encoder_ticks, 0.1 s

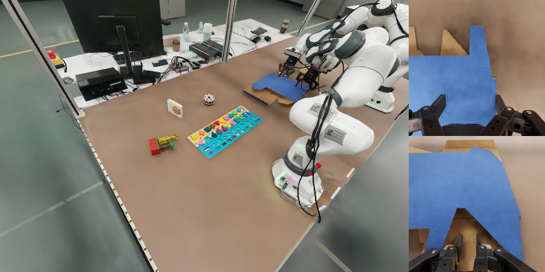R joints -35 60 56 -116 0 156 -94, 546 -200 17, -9 70 -71, 99 11 -1, 26. L joints -82 51 23 -80 -12 130 24, 340 -136 44, 13 2 -99, -98 -12 -13, 80. Camera -58 1153 752, 48 -46 -75, -63 -77 8
1651,2732,2683,731,2046,3822,975,26,1113,2633,2306,1143,1907,3528,2321,80

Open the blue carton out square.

1653,2734,2679,729,2044,3823,973,26,1114,2632,2305,1142,1909,3528,2319,80
